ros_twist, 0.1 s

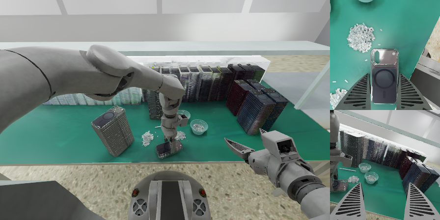R 107 -271 292, 92 -3 -40, 10 -95 30, 119. L 252 4 39, 0 0 -100, -92 -40 0, 76. Base. Camera -225 26 688, 78 0 -63, 0 -100 0

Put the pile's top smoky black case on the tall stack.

right_twist: {linear: {x: 0.000, y: 0.000, z: 0.000}, angular: {x: 0.00, y: 0.00, z: 0.00}}
right_gripper: {position: 0.119}
left_twist: {linear: {x: -0.014, y: 0.000, z: 0.002}, angular: {x: -0.03, y: 0.09, z: 0.02}}
left_gripper: {position: 0.067}
cmd_vel: {linear: {x: 0.000, y: 0.000}, angular: {z: 0.00}}
